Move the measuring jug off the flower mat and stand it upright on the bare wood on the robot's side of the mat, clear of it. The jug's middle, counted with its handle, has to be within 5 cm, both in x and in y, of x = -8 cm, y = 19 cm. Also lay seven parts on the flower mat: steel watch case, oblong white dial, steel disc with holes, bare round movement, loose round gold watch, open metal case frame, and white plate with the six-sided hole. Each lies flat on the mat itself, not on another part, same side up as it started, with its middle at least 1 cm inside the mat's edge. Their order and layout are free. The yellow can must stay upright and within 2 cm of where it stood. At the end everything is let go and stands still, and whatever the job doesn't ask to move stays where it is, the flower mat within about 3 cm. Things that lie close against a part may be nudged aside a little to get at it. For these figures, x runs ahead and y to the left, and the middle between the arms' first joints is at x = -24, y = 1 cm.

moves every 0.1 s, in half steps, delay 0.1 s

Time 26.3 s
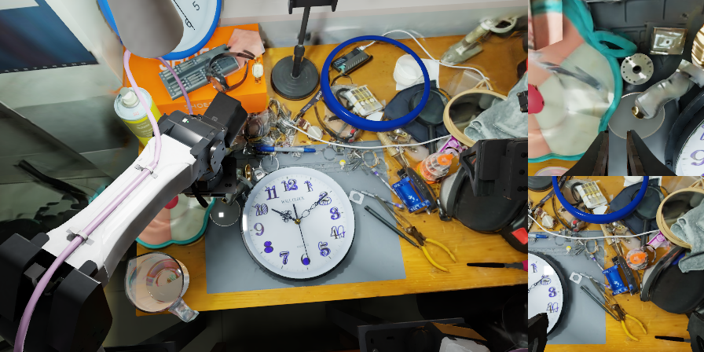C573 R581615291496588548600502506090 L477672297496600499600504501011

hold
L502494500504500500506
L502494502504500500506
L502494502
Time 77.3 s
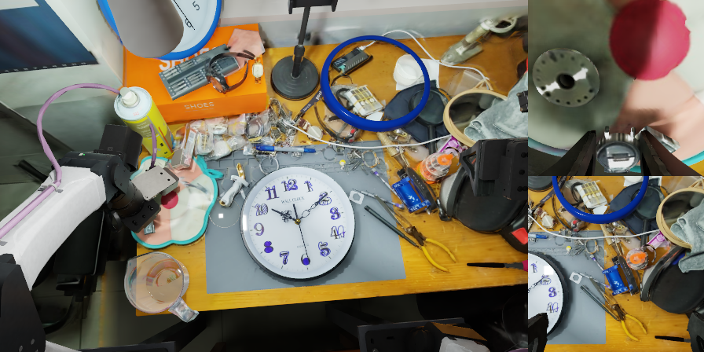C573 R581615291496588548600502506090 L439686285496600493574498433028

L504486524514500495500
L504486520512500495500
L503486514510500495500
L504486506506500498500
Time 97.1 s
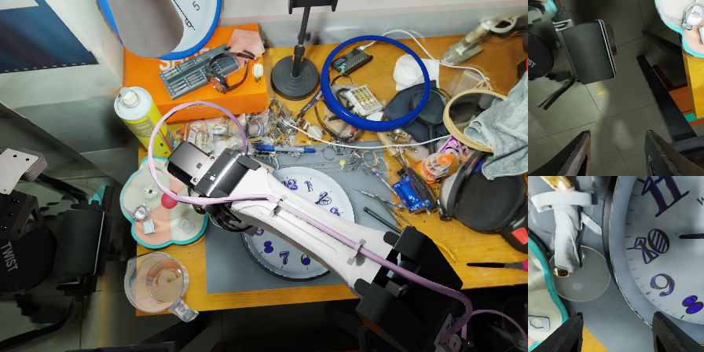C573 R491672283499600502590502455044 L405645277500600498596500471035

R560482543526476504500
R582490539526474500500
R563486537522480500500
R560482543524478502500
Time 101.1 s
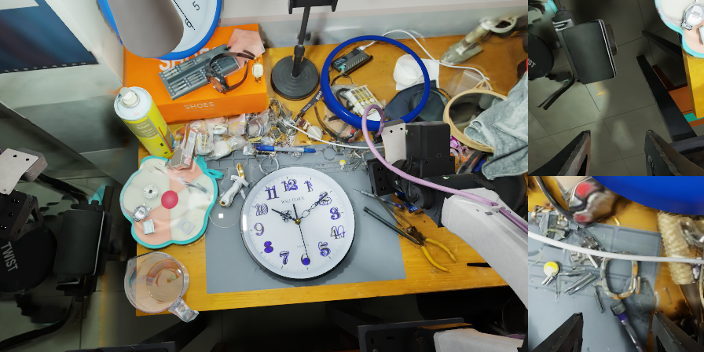C573 R562680309489589545597500523044 L405645277500600498596500471035

R502502504
hold
hold
hold
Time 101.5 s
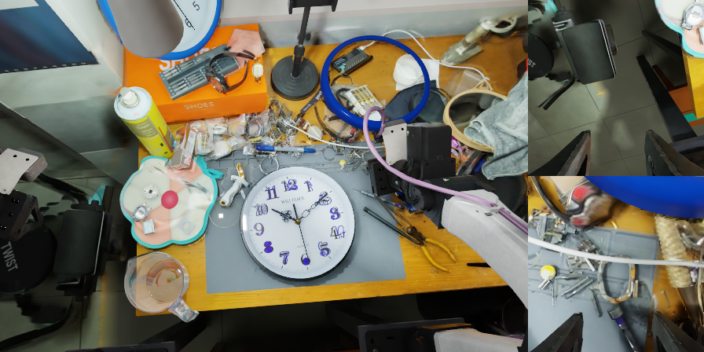C573 R562680309489588547597500523044 L405645277500600498596500471035

hold
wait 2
R501512508
R501522518
R500530522
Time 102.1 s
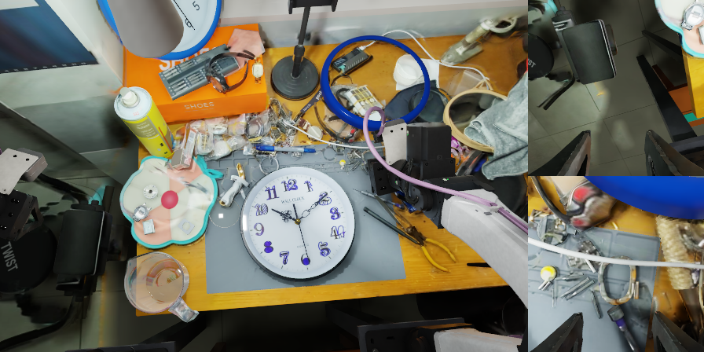C573 R562681310488588546597501523044 L405645277500600498596500471035

R496522526
R496504528506498501500
R494498529508498501500
R494496529508498501500
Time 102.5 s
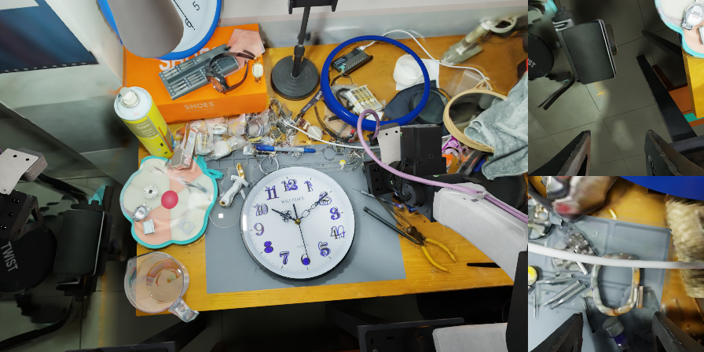C573 R562687310488589543597501523044 L405645277500600498596500471035

R496494526508500501500
R496496526506500500500
R496496526508500499500
R494500527506500500500
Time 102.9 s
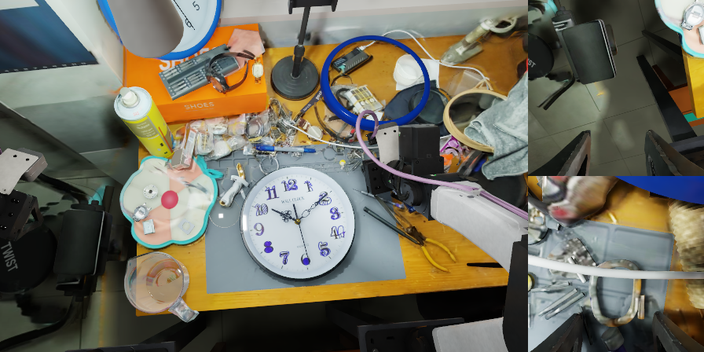C573 R562689312488589544597501524044 L405645277500600498596500471035

R496502524
R496502518
R497502510
R498504504
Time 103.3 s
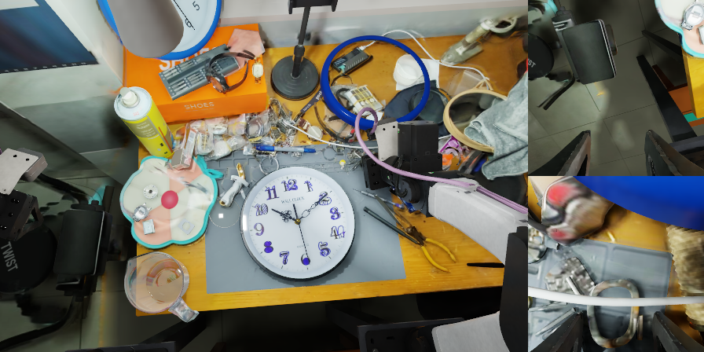C573 R562689314487587547597501524044 L405645277500600498596500471035

R498504502
R498504502498500498495
R500504500498500498495
R502502500498500498491
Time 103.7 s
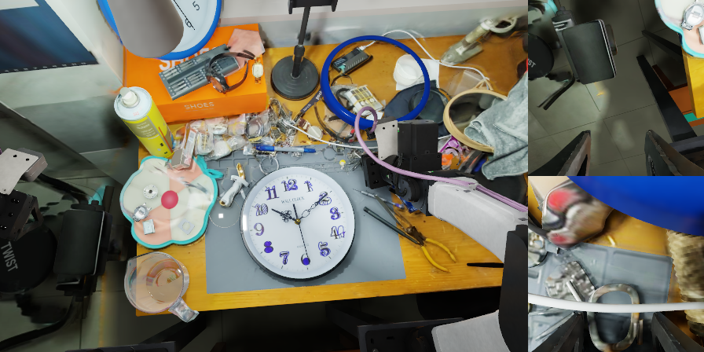C573 R562689315487587547597501524042 L405645277500600498596500471035

R500502498498500498491
R502502498498500498491
R502504496498502498491
R502504496498502498491
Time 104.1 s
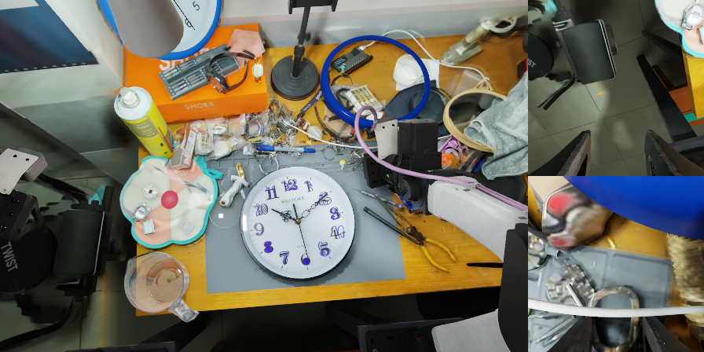C573 R561689316487587548597501524030 L405645277500600498596500471035

R502502496498502498491
R502502496498502498491
R502504496498500498491
R504502496498500498495
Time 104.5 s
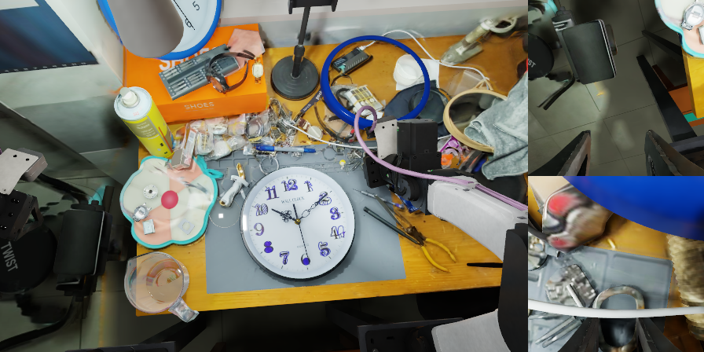C573 R561689316487587548597501524023 L405645277500600498596500471035

R502502496498500500495
R502502496498502500495
R502502496498502500506
R502502496
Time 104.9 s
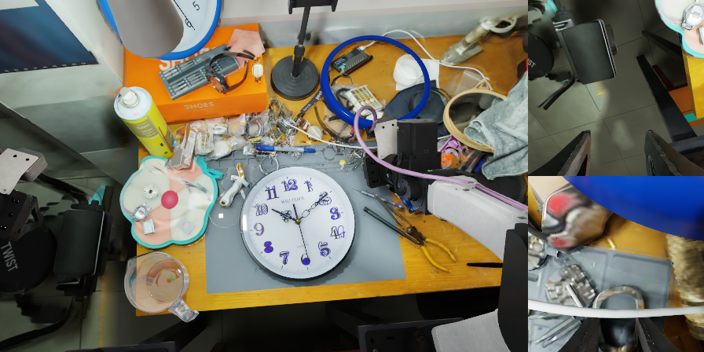C573 R561689316487587548597501524023 L405645277500600498596500471035

R502502496
R502502496
R502502496
R502502496
R502502496
R502502496
R502502496
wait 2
R503490492
R503478486
R504468480
R500458478
R497440490506492503500
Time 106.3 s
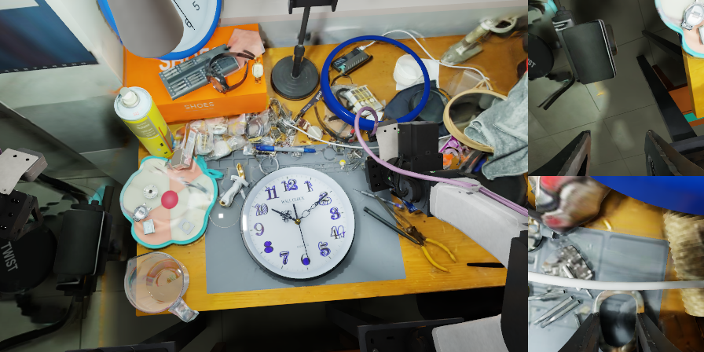C573 R563688311490590543597500523023 L405645277500600498596500471035

R494422504510488505500
R487404515515480507500
R482388524517476507500
R450398524517470509500
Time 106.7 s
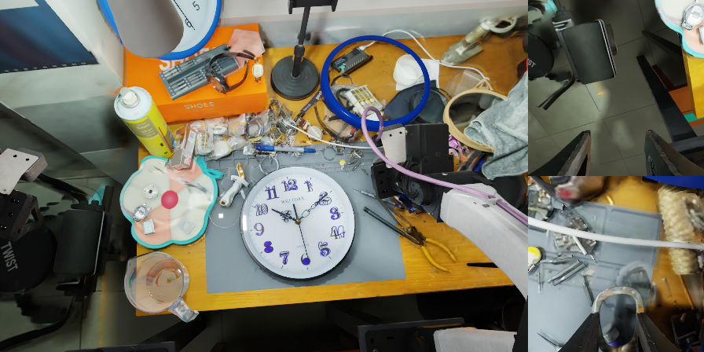C573 R564682307490591539597500525023 L405645277500600498596500471035

R421418517517466509500
R414444507513468509500
R402458502513468511500
R400456508517470511500
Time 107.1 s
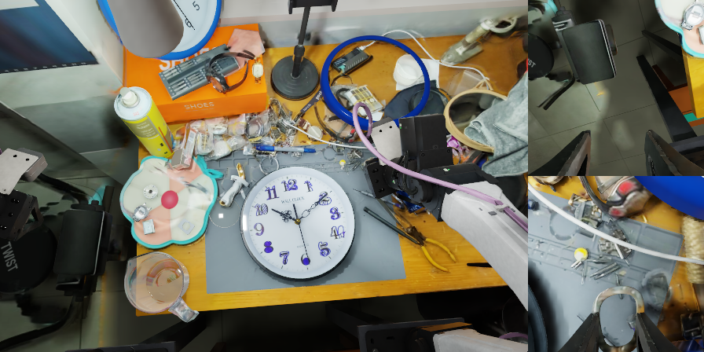C573 R556676305486592537593500537023 L405645277500600498596500471035

R393454515519470512500
R413454521519478512500
R416454525519482514500
R410458524519482514500
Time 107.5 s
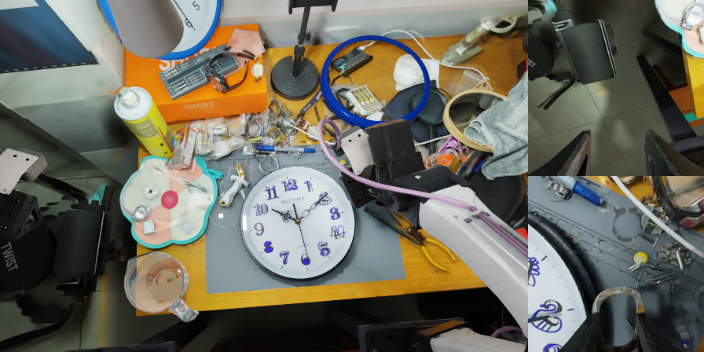C573 R544675302481592534587500550023 L405645277500600498596500471035

R393462517517478515500
R411464521517482515500
R412466523515484515500
R405466522515482515500
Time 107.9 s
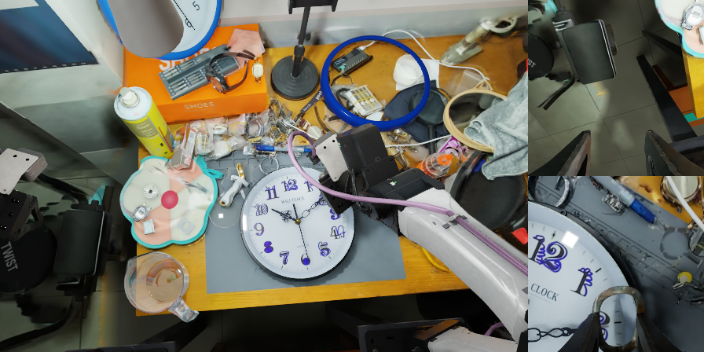C573 R533675299477592532581500559023 L405645277500600498596500471035

R387466519515478515500
R403466520515482517500
R407466520515482517500
R401466518515482517500
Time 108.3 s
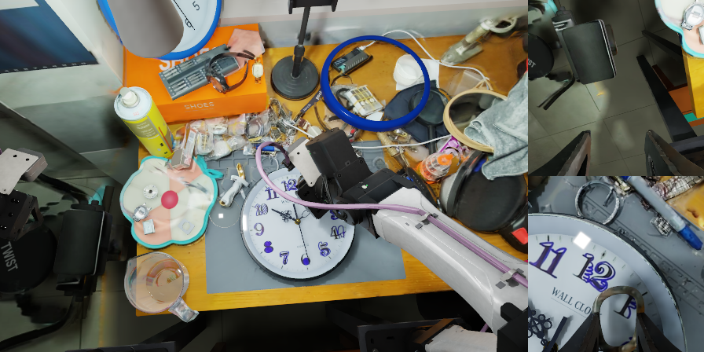C573 R523675297474592529575500566023 L405645277500600498596500471035

R383466516515478517500
R399464516514482519500
R401464516514482519500
R397466515512482519500
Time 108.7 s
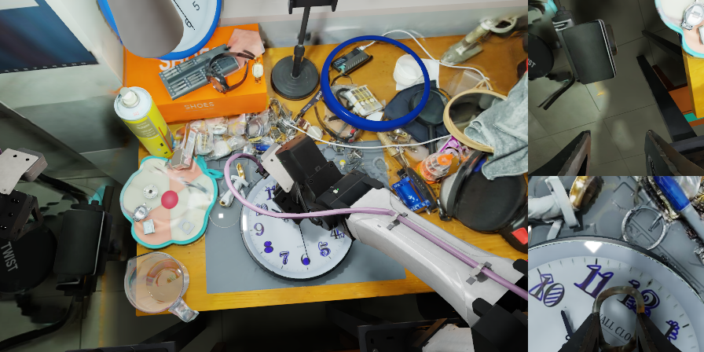C573 R512676295472592527568499573023 L405645277500600498596500471035

R381466512512478519500
R398468508510480519500
R402468504509482517500
R398470502507480517500
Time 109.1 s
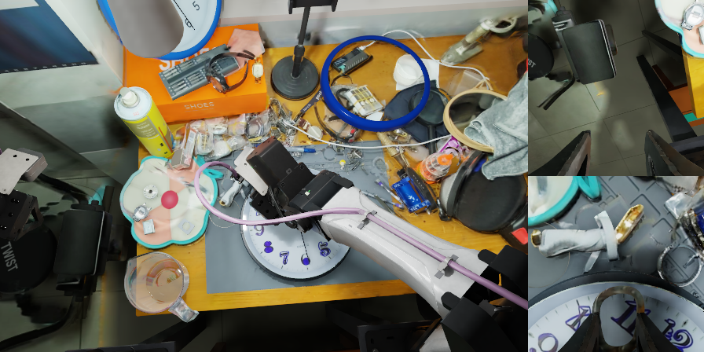C573 R500676294469591526561499579023 L405645277500600498596500471035

R382470502507476517500
R398470500507480517500
R401470496505480518500
R399472494503478518500
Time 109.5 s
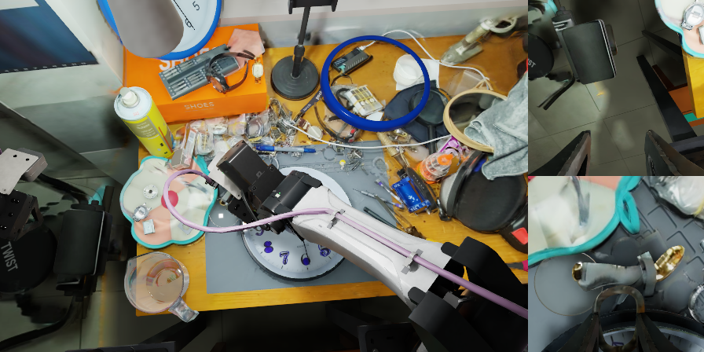C573 R489676293466591524555498584023 L405645277500600498596500471035

R381472492503474518500
R399472492503476518500
R401474490503476518500
R399474488503474518500
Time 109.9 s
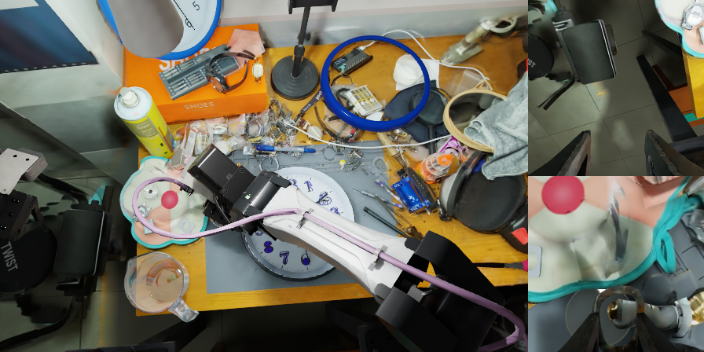C573 R478676291464591520548499588023 L405645277500600498596500471035

R381476488503472518500
R397474487503476518500
R404482484501476516500
R412490485501476516500
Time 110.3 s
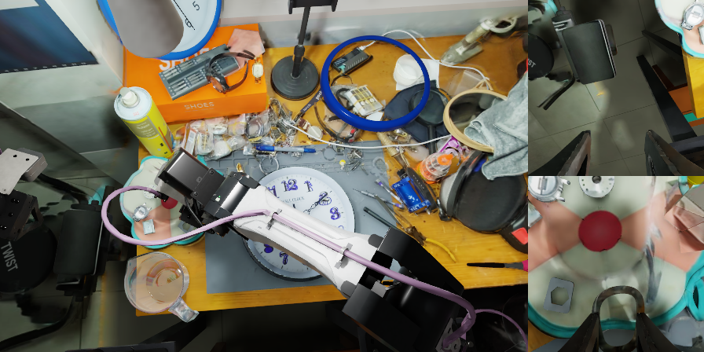C573 R466677289462591517539499592023 L405645277500600498596500471035

R409494490501476516500
R421492487501478516500
R433494488501484518500
R441492493501488518500
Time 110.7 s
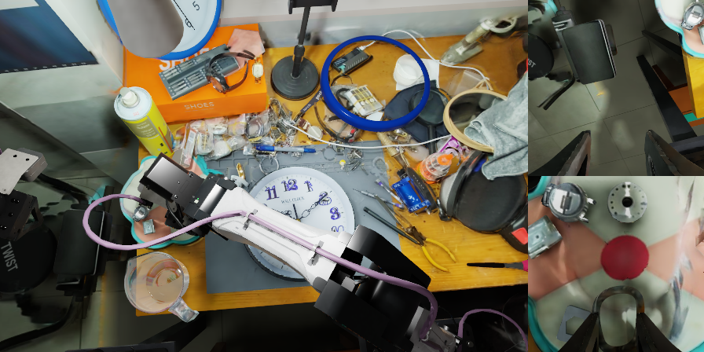C573 R459680288462591514533499594023 L405645277500600498596500471035

R444492497502490520500
R440492499504492520500
R440484501504492522500
R440482503504492524500
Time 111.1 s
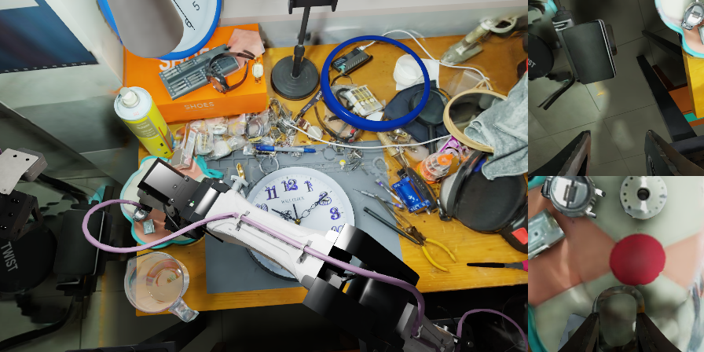C573 R458684286463592512531500595023 L405645277500600498596500471035

R444480507506494524500
R446484506506494524500
R450486506504494522500
R452486504504494522500
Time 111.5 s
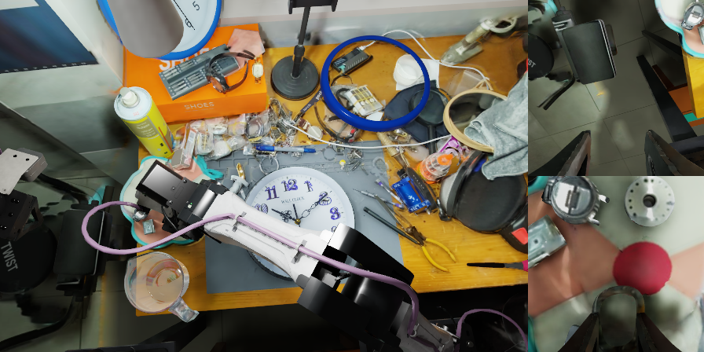C573 R456686287462592513531500595023 L405645277500600498596500471035

R456484502504494520500
R456480502504494520500
R458480501502494520500
R460482499501494518500
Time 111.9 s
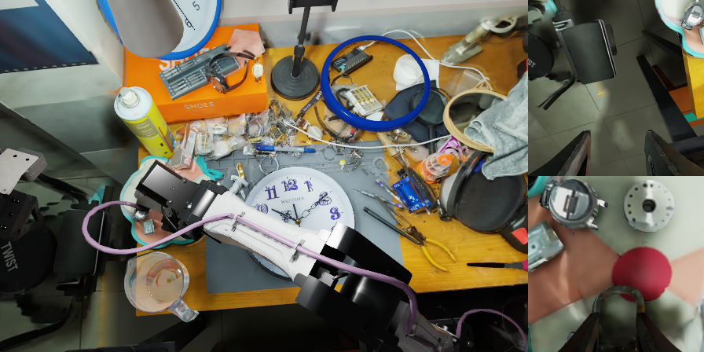C573 R456686287461591513531499595023 L405645277500600498596500471035

R462482499501494518500
R470484500503494514500
R478486502503496510500
R488490505502498506500
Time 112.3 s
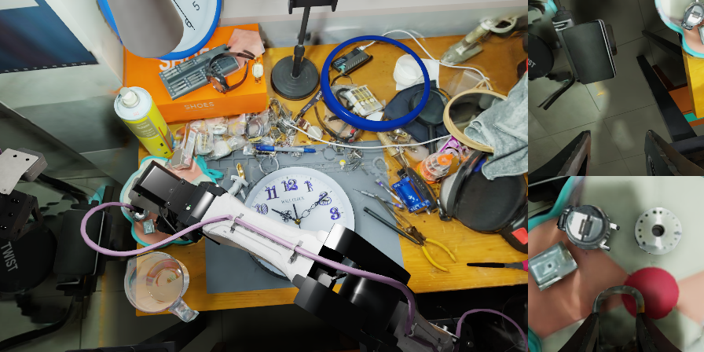C573 R452685286456589512529501596023 L405645277500600498596500471035

R494494504
R498496504
R500496504
hold
